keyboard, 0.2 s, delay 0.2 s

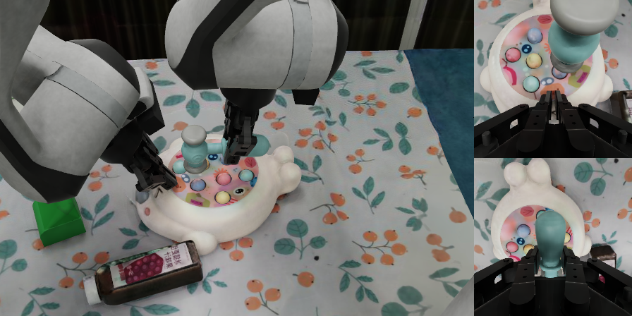R -8 607 575, -19 98 0, 10 2 -99, 26. L -110 674 571, 46 88 13, 28 0 -96, 6. Camera 746, 0 74 67, 100 0 0

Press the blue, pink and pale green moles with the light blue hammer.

R> f1 x26
